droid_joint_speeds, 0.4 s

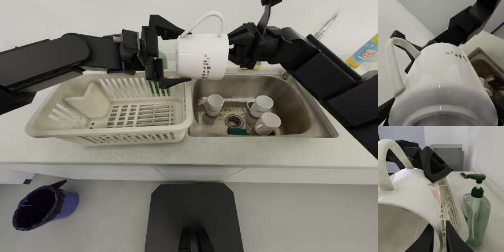R joints -53 38 48 -89 -78 51 23, 546 -54 252, 1 100 -1, 100 -1 0, 12. L joints 71 -47 -78 106 26 -25 24, 500 25 250, -2 -100 -2, -69 2 -72, 91. Torso joints 78. Base. Camera 220 24 413, 51 -1 -86, -2 -100 0

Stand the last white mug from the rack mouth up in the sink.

[0.00, -0.01, 0.01, 0.00, 0.03, 0.01, -0.01, 1.00, 0.00, -0.01, 0.00, 0.00, -0.01, 0.01, 0.01, 0.51, 0.000, 0.000, 0.000, 0.000]
